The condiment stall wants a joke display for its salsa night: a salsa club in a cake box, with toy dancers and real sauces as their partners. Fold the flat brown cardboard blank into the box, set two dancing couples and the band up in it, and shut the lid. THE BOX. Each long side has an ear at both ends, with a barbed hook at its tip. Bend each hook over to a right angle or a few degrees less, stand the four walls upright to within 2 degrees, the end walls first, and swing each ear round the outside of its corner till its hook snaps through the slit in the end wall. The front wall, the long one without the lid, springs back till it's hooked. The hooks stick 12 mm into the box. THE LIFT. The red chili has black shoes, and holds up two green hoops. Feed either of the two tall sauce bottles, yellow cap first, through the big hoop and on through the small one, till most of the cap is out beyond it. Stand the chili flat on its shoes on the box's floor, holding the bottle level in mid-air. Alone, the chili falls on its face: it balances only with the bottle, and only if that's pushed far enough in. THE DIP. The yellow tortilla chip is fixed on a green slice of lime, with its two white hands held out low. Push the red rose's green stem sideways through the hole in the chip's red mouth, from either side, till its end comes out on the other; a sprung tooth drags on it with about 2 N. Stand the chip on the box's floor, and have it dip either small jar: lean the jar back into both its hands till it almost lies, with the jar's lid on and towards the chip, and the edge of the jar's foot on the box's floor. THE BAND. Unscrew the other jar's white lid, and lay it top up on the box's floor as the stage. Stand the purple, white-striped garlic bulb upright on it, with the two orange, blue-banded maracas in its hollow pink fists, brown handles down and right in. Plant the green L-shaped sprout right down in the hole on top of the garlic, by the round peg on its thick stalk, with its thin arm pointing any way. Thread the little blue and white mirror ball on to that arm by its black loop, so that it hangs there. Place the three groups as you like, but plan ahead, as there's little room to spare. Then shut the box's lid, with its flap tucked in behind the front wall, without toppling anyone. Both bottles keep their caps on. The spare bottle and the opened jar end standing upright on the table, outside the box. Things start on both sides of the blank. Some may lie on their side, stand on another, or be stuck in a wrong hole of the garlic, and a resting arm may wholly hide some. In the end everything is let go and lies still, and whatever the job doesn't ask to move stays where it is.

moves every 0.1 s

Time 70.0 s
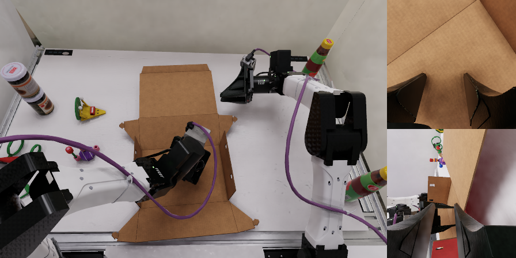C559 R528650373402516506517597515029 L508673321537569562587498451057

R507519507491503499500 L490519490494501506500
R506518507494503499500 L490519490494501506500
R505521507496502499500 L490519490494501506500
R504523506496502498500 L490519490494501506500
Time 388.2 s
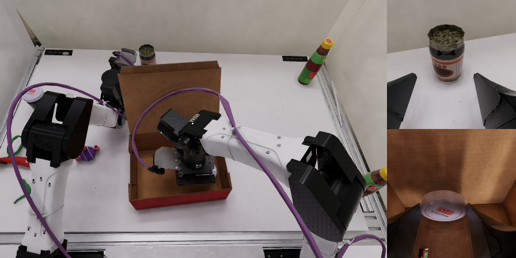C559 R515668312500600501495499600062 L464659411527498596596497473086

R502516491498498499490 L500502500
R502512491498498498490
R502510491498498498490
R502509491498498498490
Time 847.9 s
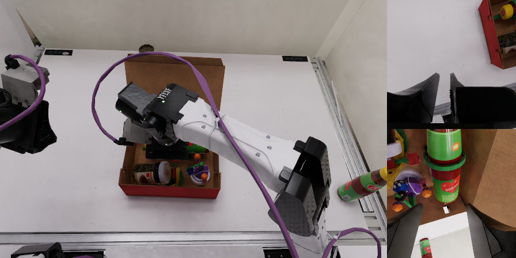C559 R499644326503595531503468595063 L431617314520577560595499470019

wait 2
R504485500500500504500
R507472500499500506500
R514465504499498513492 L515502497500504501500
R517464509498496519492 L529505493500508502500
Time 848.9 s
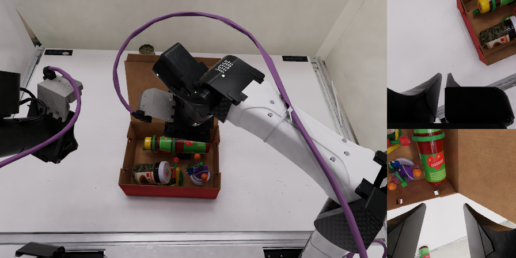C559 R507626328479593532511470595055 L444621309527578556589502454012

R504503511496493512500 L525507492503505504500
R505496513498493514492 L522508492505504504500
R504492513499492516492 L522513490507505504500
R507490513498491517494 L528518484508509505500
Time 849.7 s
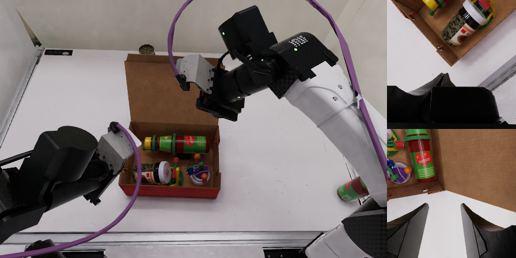C559 R517615335451583527514477596046 L464633295537576554570516430004

R504484515498489520491 L526520491515505503500
R504481516498489521494 L527521492516505502500
R503478516499489522491 L529521494516504502500
R503480515498489522492 L530520496517502501500
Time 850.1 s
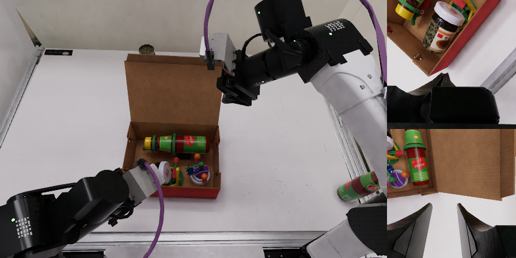C559 R521607340436573524514480597034 L472643289540572556558528423004

R503484515497489521493 L533519497518502500500
R499493512496490516500 L524513502514499499500
R499496514495490516500 L525513504514498499500
R500497514494490517500 L529511505514498498500
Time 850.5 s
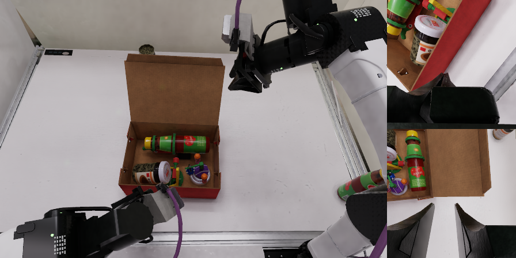C559 R523601343425563521512482598030 L480650287542567561552538423004

R504493518494490519500 L535518501516501499500
R503496515495492516500 L527515499512501499500
R502498516495491517500 L528511502513500498500
R501500515494491518500 L532508504514500498500
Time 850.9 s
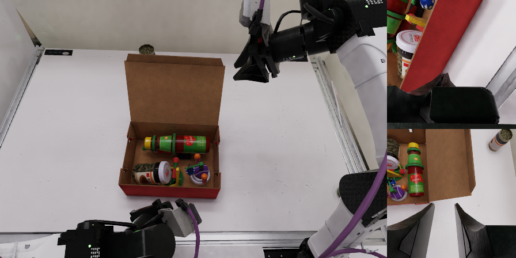C559 R526597348417553516510486598030 L489657285543563565547546425004

R503498520495491519500 L536513502515501499500
R504502518494493516500 L529511502513501500500
R502505516494493516500 L525505506512500498500
R499506513494493515500 L521501509511499497500
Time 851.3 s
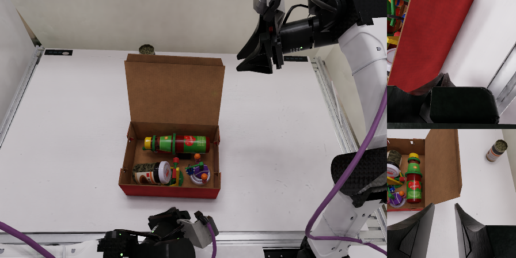C559 R528595353411544512509490599030 L497663285544558568543553427004

R500507514495493514500 L519503510510499498500
R501508516496494513500 L516503508509500499500
R501510514496495512500 L515500507508500499500
R501510510496496510500 L511496506506499498500
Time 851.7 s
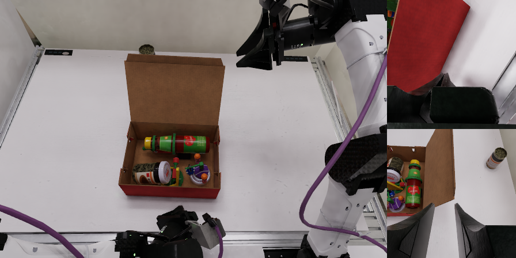C559 R528595356407537508506493600030 L502667286545555570541557429004

R501508509496496509500 L507496507505499498500
R501510510496497509500 L504495509505498498500
R501512512496497508500 L503497512504498499500
R502515512495497508500 L501500513504497500500
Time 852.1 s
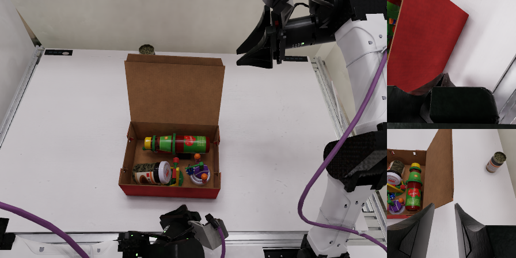C559 R528594356406534507505493600030 L504666287547553570541557429004

R501515513496497508500 L499502513503497501500
R501515512496498507500 L498502511503498501500
R502512509497498507500 L498500508502498500500
R501510507497498506500 L498500505
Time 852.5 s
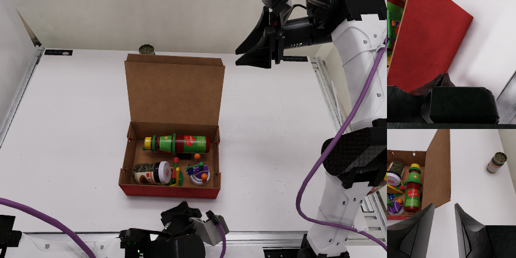C559 R528596358406533506505494600030 L504666289547552572542558430004

R502510507497498506500 L497502504
R502510507497498506500 L497502504
R502510507497498506500 L497502504
R502510507497498506500 L496502504
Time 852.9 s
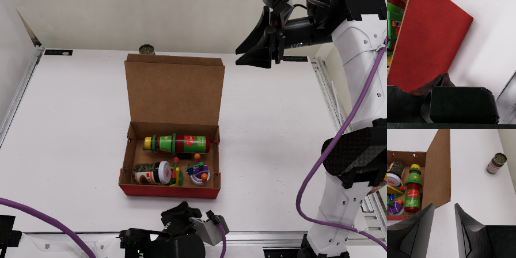C559 R528595358405532506505494600030 L504666289547552572542558430004

R502511507497498505500 L496502504
R502511507497498505500 L496502504
R502511507497498505500 L496503504
R502511507497499505500 L496502504
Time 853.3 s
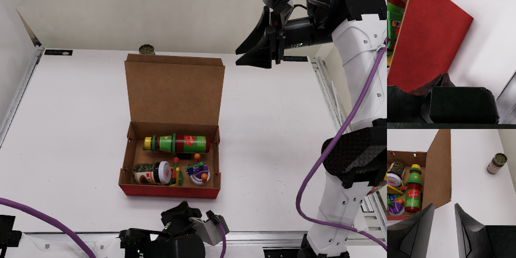C559 R528595358405532506504494600030 L504666289547552572542558430004

R502511508497499505500 L496502504
R501511508497499505500 L497502504
R502510507497499505500 L497502504
R502510506497499505500 L497502504
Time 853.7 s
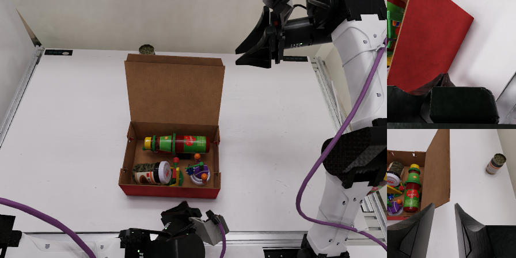C559 R528596358405532506504494600030 L504666289547552572542558430004

R502510506496499505500 L497502504
R502510506496499505500 L497502504
R502509505496499505500 L497502504
R502509505496499505500 L497502503
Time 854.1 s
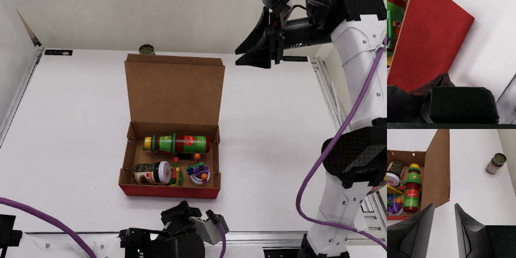C559 R528596358405532506504494600030 L504666289546552572542558431004

R502509505496499505500 L497502503
R502509505496499505500 L497501502
R502509505496499505500 L498501502
R501509505497499505500 L498501502
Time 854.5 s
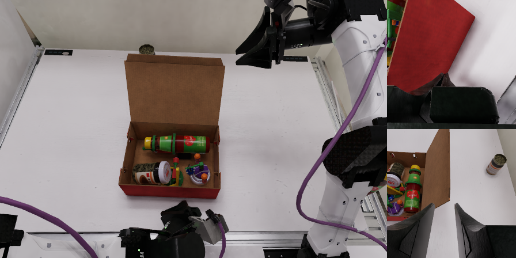C559 R529596358405530506504495600030 L504667290546552572542558431004

R500509505497499504500 L498500501
R499507505498499502500 L498500501
R499503503 L498500501
R499503503 L498500501
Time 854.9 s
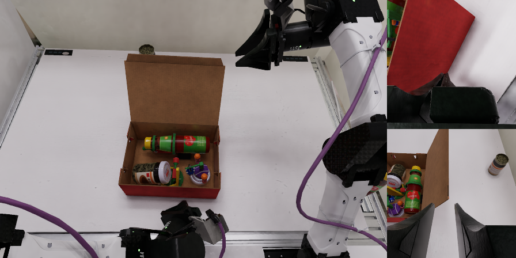C559 R529598359404528505504497600030 L504667290546552572542559431004

R499501502 L498500501
L498500501
L498500501
L498500501
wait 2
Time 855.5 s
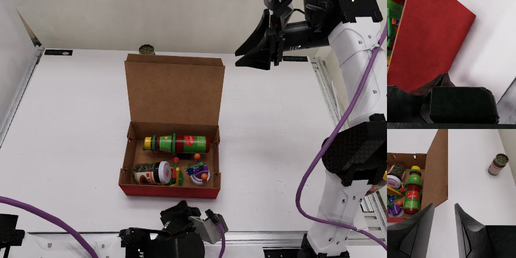C559 R529598360404528505504497600030 L503667290546552572542559431004

hold
hold
hold
hold
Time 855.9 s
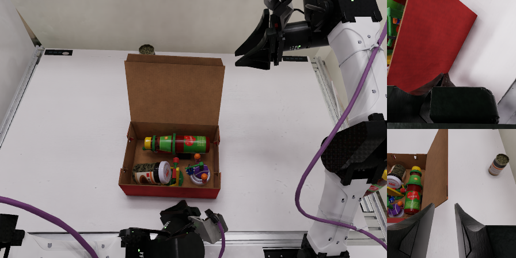C559 R529598360404528504504498600030 L503667290545552573543559432004

hold
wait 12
R493502500 L501501502
R486504501 L500503505
R486504501 L500502505
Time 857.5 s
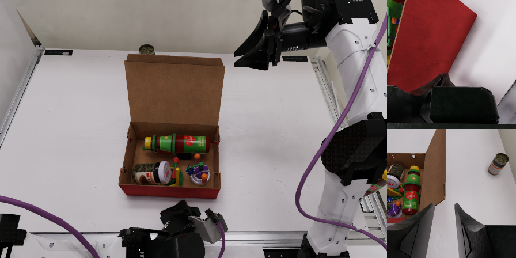C559 R528601361404528504504499600030 L503667290545552573543560432004

R484500499 L501503506
R484492498502500500500 L502503505
R487491497 L502503504
R488492497 L502503504
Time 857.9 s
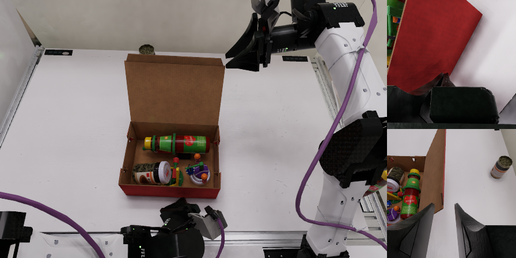C559 R523602362404527502502499600030 L503668292544551574543560433004

R490494497 L502502503
R492494496 L503502502
R492493496502502498500 L503502502
R491494496502502498500 L503502502
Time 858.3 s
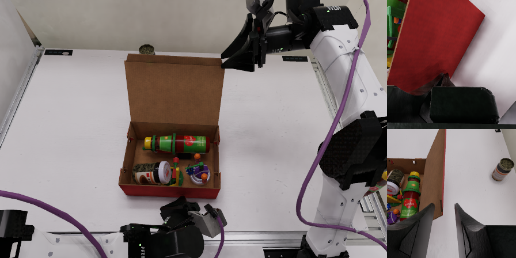C559 R521602362403526502502500600030 L503668293544551574543560433004

R493494496502502498500 L502502501
R495494497502502498500 L502502501
R498494497502503497500 L503502501
R500495497502503497500 L503501501
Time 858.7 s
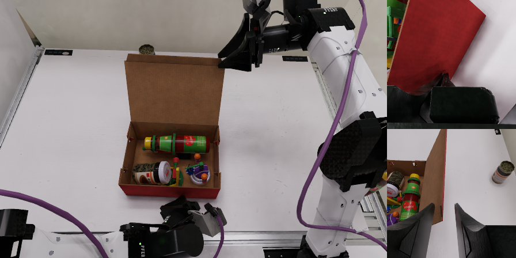C559 R519602362403525501501500600030 L503668294544551574543560433004

R500495496501503497500 L502501501
R500495496501503497500 L502501501
R500495496501503497500 L502500501
R500495496502503497500 L502500501
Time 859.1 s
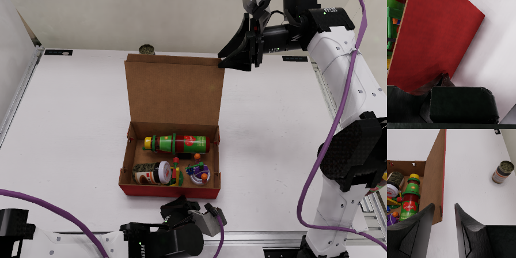C559 R519602362403525502502500600030 L503668294544551574543560433004

R500495495502502497500 L502500501
R500495495502502497500 L502500501
R500494495502502497500 L502500501
R500494495502502497500 L502500501
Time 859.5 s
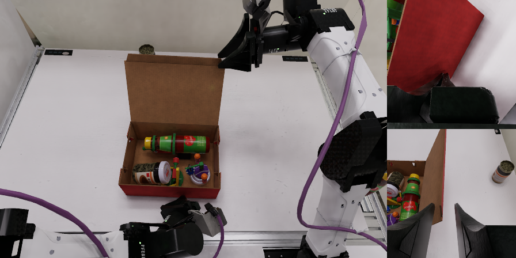C559 R519602362403525502502500600030 L503669294545552573542560432003

R500494495502502497500
R500494495502502497500
R500494495502502497500
R500495496502502497500
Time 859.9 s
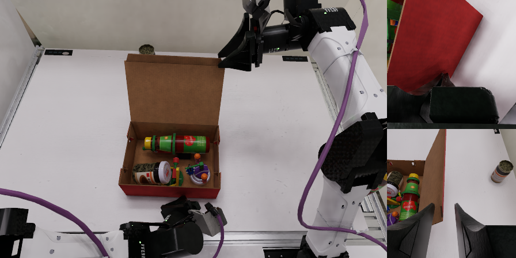C559 R519601362404526503502498600030 L503669294545552572542559431003

R500496496
hold
R501505501
R501507501
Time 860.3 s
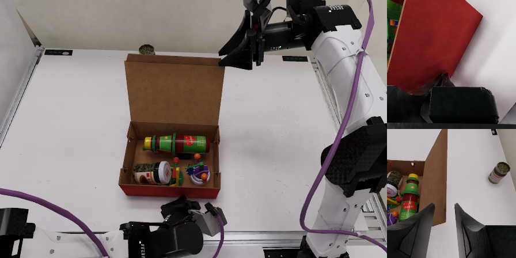C559 R519599361404527504503496600030 L503669294545552572542559431003

R501507501
R501507501
R500506501
R501505501
R501505501
R500505501
R500505501
R500505501
R500504501
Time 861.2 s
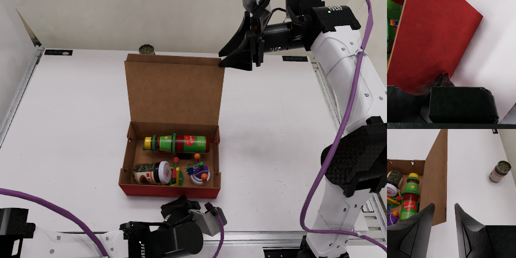C559 R519600360404528504503497600030 L503669294545552572542559431003

R500504501
R500503501
R500502501
R500503501
R500502501
R500502501
R500501501
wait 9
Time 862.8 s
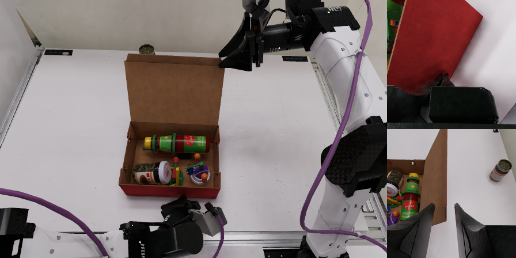C559 R519600361404528504503498600030 L503669294545552572542559431003

hold
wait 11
R500501501499500500470
R500501501499500500470
R500501501499500500481
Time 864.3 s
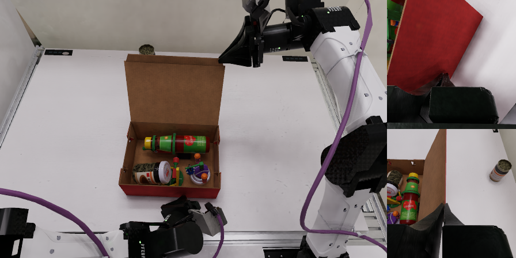C559 R519600361404528504504497600002 L503669294545552572542559431003

hold
hold
hold
hold
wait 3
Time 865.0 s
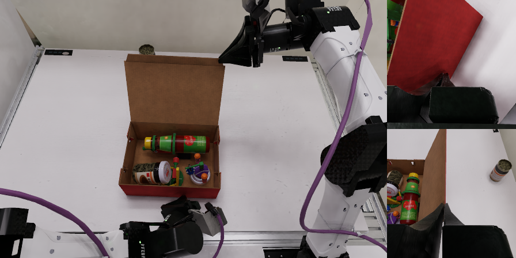C559 R519600361404528504504498600002 L503669294545552572542559431003

hold
hold
hold
R500500495506500500498
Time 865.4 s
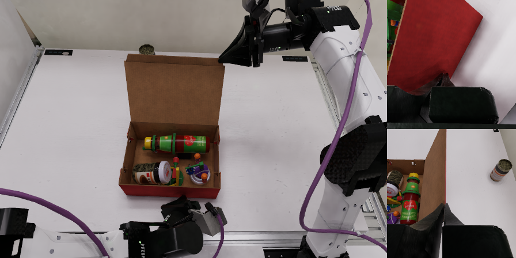C559 R519600361404528504504498600002 L503669294545552572542559431003

R500499491512500500498
R500498485520500499498
R499496480525500499498
R498495477527501498498
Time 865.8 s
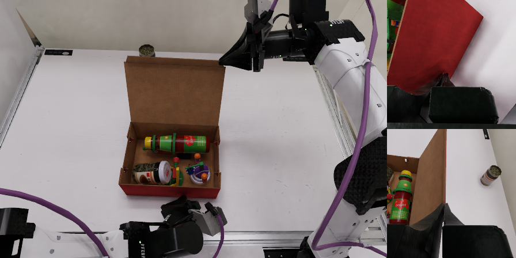C559 R519600358404526509503480598002 L503669294545552573542559431003

R498495477528501498498
R498496478529501498498
R498499480529501498498
R498500482530501498498
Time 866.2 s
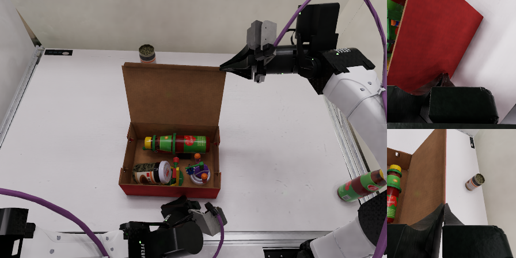C559 R519599351404524516503454589002 L503669294545552573542559431003

R498501482529501498498
R498502483529501498498
R498502483530501498498
R498502484530501498498
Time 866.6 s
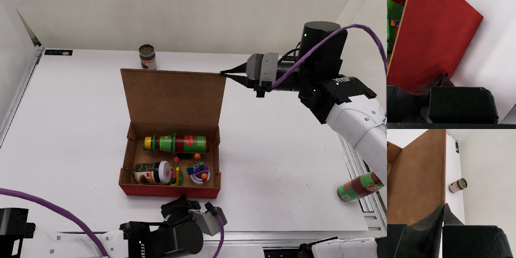C559 R519599346404519522503432573002 L503669294545552573542559431003

R498503484530501498498
R498503484531502498498
R498504484531502498498
R498504484531501498498
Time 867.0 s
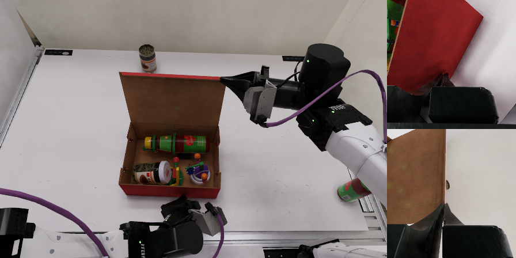C559 R519601341405514527502414551002 L503669294545552573542559431003

R498504485531501498498
R498505485531501498498
R498505484532501498498
R498505483532501498498
